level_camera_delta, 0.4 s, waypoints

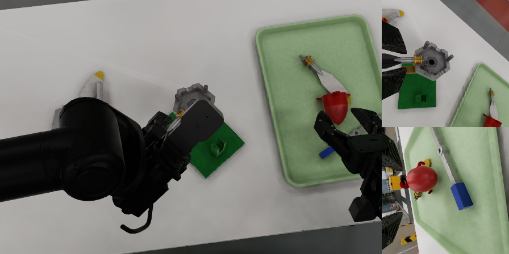R 302 1002 340, -20 53 82, -98 -17 -13, 67. L -30 880 260, 13 83 55, 71 31 -63, 24. Camera 1082, 0 96 29, 100 0 0

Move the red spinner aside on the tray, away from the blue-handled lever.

R519527500497501493501 L500500500500500500501
